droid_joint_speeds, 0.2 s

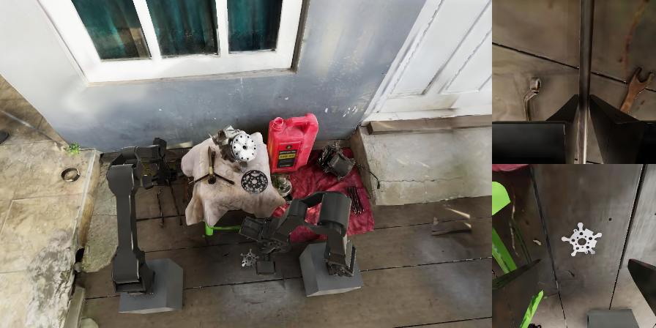R joints 65 109 26 4 -5 159, 87 -68 -202, 0 23 -97, -100 5 1, 85. L joints -1 153 97 -36 0 -17, 432 295 -269, -3 -1 -100, 29 -96 0, 8. Camera -126 -22 762, 52 -3 -85, -9 -100 -2

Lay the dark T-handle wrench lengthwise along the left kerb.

[0.00, 0.00, 0.00, 0.00, 0.00, 0.00, 0.00, 0.52, -0.22, -0.10, -0.13, 0.00, 0.83, 1.00]
